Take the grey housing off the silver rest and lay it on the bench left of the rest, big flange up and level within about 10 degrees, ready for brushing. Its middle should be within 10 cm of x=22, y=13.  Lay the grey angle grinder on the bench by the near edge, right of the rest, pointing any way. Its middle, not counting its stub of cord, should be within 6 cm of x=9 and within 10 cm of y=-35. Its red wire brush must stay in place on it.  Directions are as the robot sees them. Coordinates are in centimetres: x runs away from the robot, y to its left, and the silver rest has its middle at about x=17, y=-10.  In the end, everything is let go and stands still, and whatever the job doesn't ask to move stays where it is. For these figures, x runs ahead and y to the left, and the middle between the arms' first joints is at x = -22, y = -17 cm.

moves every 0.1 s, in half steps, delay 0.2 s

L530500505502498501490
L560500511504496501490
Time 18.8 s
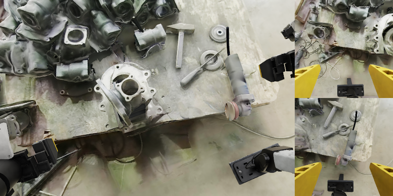C571 R592629323482590539593502537094 L428624258484587546595501530094

L576496512508492502495
L575486508513486506490
L572486504513480506490
L566488505511478506495
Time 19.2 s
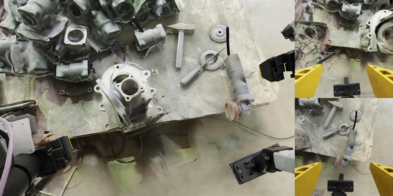C571 R592629323482590539593502537094 L441625261487587547596501526080

L563490508511476504490
L562490510513474504490
L561490512513474504495
L561490513513474504490
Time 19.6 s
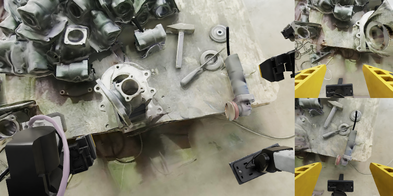C571 R592629323482590539593502537094 L456625262484586549596502528066

L560492517513474506490
L560490517513474506495
L560480522515476505492
L561474526520476502492
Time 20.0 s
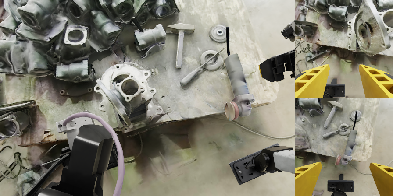C571 R592629323482590539593502537094 L470627264479585549594505532057

L558472527520478502500
L537476522518480502500
L529476522519482500492
L525474519517486499492
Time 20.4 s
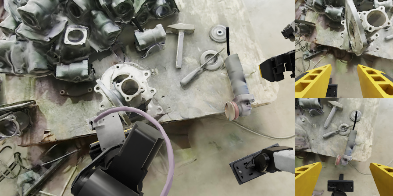C571 R592629323482590539593502537094 L482628267474583550592506538050

L528474517515488501500
L524478516512490502500
L520480515513492500500
L517478514513492500500
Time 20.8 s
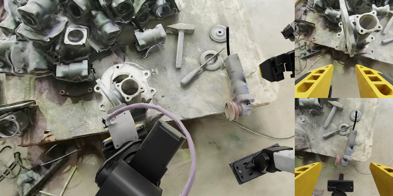C571 R592629323482590539593502537094 L488627270471581551590506542042

L513478511513494500500
L513478513510494501500
L513480511510494501500
L515480513510496501500
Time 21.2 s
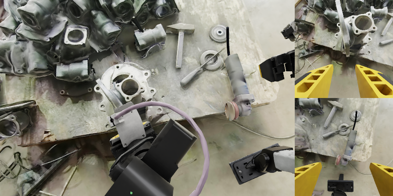C571 R592629323482590539593502537094 L490627270470580552590505544042

L510480509510496501500
L502480507508496501500
L498480506508498501500
L499480508508498501500
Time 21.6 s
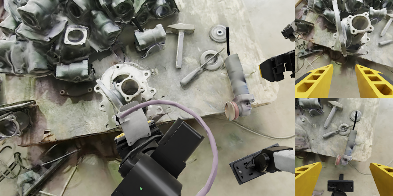C571 R592629323482590539593502537094 L492627271469579552589505545042

L500480506508498501500
L499480508508498501500
L498480506508498501500
L498482506508498501500
L498482506508498501500
L498482506508498501500
L498482506508498501500
L498482506508498501500
L500482506508500501500
L501488504
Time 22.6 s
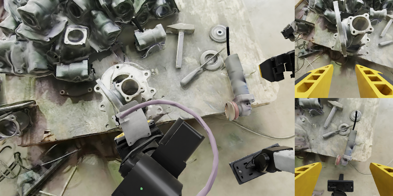C571 R592629323482590539593502537094 L492626271469579553589504546042

L499492502
L501494503
L501494503
L502494501
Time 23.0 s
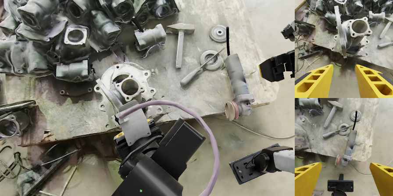C571 R592629323482590539593502537094 L492625272468578554589504546042

L502494501
L502496501
L501496503
L501496503
L502496501
L501496503
L501496503
L493502515501492498500
L486508529501482498500
L481520538501478498500
L472530541500476500500
L471534537502480501500
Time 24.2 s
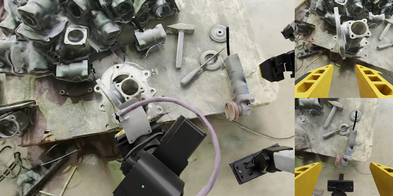C571 R592629323482590539593502537094 L491627275465578552586504552042

L473538531500486500500
L475540519497490503500
L477540513494492504500
L479538512494494504500
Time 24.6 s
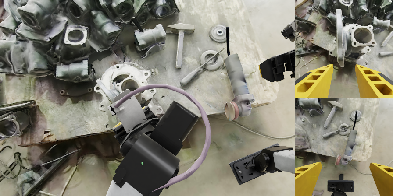C571 R592629323482590539593502537094 L489630280463577552582501557042

L479536512495494503500
L478534510495496503500
L480530508495496503500
L480528508494498504500
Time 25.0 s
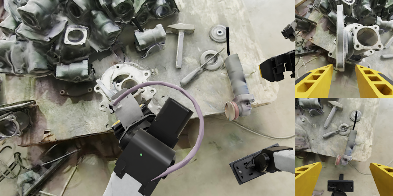C571 R592629323482590539593502537094 L487634282461577551580501560042

L480524508495498503500
L480526508494500504500
L484522505494500504500
L485520501492502504500
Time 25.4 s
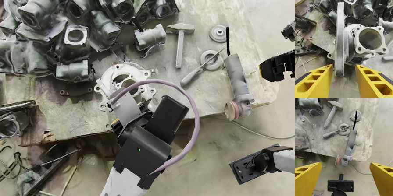C571 R592629323482590539593502537094 L486636284461577551579500561042

L487516500493500502500
L487516500495500503500
L490516499495500503500
L490516499493500502491
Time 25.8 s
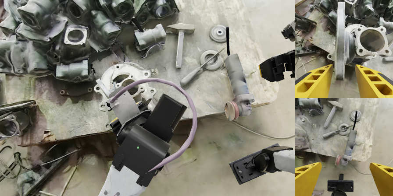C571 R592629323482590539593502537094 L486636284460577551580501561042

L490516499495500503491
L490514499495500503500
L490516499495500503500
L490514499495500503500
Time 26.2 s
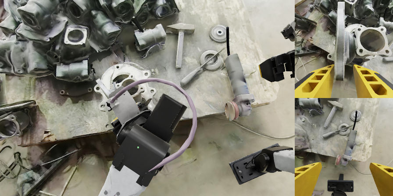C571 R592629323482590539593502537094 L486636284460577551580501561034

L490514499495500503500
L490514499495500503466
L490514499495500503466
L492516499495502503488
L492514499494502500488
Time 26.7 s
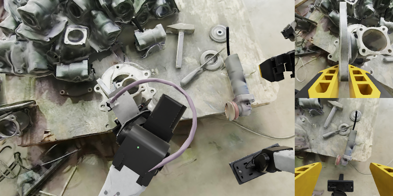C571 R592629323482590539593502537094 L485636284460576551579502561012

L492514499494500500488
L492514499
L492514499
L492514499
L492514499
L492514499
L494514500
L494514500
L494514500
L490484505506498502490
L487454508516496503490
L482438511522492503490
L474420515530490504490
L475406513530490504490
L475394513530490504490
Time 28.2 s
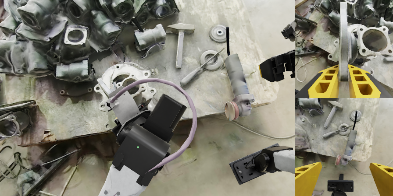C571 R592629323482590539593502537094 L485636284460576550580502561012

L473382512532492504490
L472376514534492505490
L462372507532500510490
L451374501531508514490
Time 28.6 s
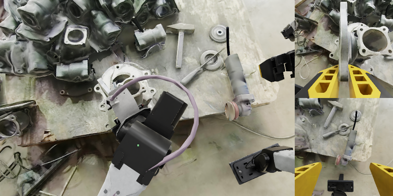C571 R592629323482590539593502537094 L486632283461579548580504559012

L442380492525520519490
L433378478522528522490
L425372465522536522490
L433376468530524518490
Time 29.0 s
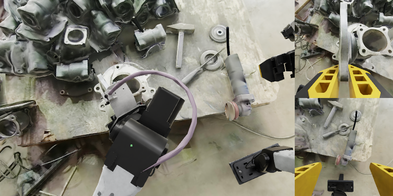C571 R592629323482590539593502537094 L483630283463580547587511549012

L428386464527526519490
L426402463523530520490
L421412458519538521490
L417414452519544519490
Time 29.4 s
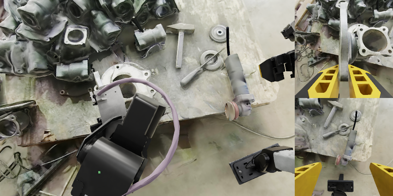C571 R592629323482590539593502537094 L476623278468579552593516532012

L419412451524550516490
L424416454531554514490
L432422457536556514490
L446428466544558514490
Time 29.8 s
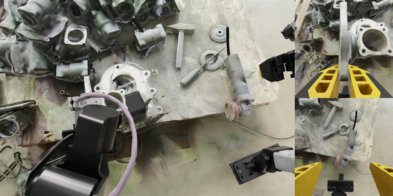C571 R592629323482590539593502537094 L462621272476579556597521511012

L460430474548558514490
L473428487556558516490
L482426496562558516490
L489424503565558519490
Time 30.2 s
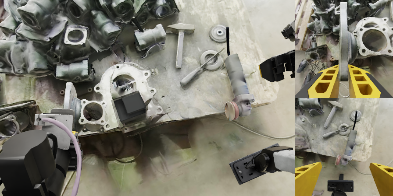C571 R592629323482590539593502537094 L447622267484573567596526495012

L496422507568560524490
L501424511569560529490
L505424512568560530490
L509430511566560536490
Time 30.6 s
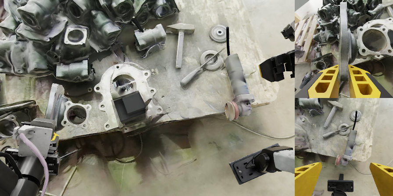C571 R592629323482590539593502537094 L432627270490556582592537487012

L511432512565560538490
L515440511562562543490
L519448512557562544490
L522464516552562546490
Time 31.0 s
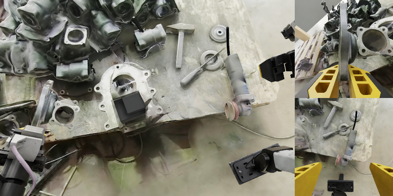C571 R592629323482590539593502537094 L422632273494536593582555484012

L522478516547562545490
L525488514541558547490
L525490512541556549490
L527492513540554553490
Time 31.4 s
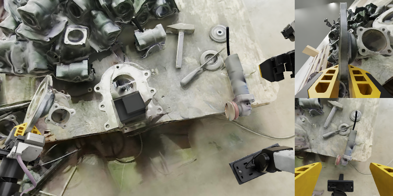C571 R592629323482590539593502537094 L416642277504522598566573481012

L527494513540552553490
L529500514537548554490
L528508511535546553490
L528514511533542555490
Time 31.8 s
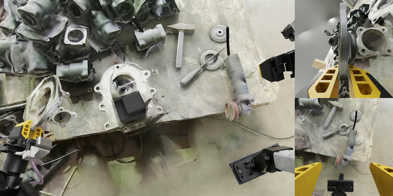C571 R592629323482590539593502537094 L413650281514512598547587483012

L523518512533538555490
L520522511532532557490
L517526512532528557490
L516530509531524554490
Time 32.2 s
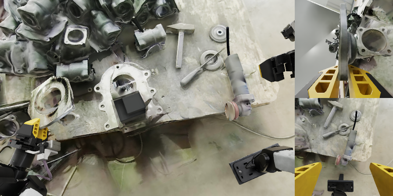C571 R592629323482590539593502537094 L412661285525503597519598492012

L514530509528522551490
L515506507521518538490
L510496508519516531490
L508484509520514530490
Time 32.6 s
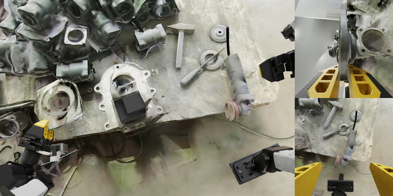C571 R592629323482590539593502537094 L413673285531501595504600498012

L505480510517512526490
L503480509513510519490
L503474509513510517490
L506476508511510512490
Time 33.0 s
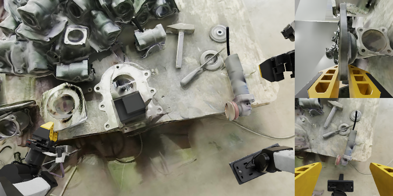C571 R592629323482590539593502537094 L413677285532501595501600498012

L504478508510510509490
L504482508508510507490
L506486508505510504490
L506492506504508501490
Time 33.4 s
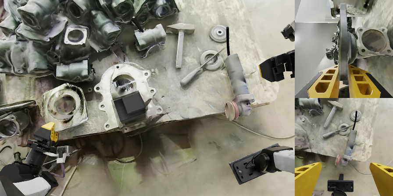C571 R592629323482590539593502537094 L414678285532501595499600499012

L507498504501508498490
L507498504501508498490
L509498505501508498490
L507498504501508498490
